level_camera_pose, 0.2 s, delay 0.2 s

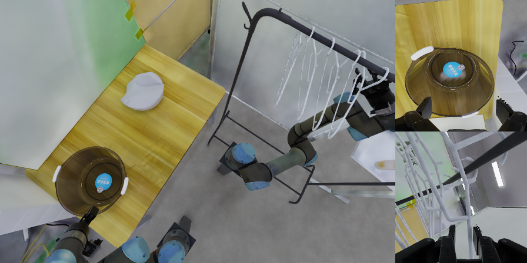R 620 630 428, -70 -46 54, 57 -82 4, 27. L -450 837 -113, -34 90 27, -62 0 -78, 88. Camera 1239, 0 96 28, 100 0 0
R655658357430454554557418504027 L387709222466590527438500422088

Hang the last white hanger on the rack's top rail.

R660661353430454554557418504028
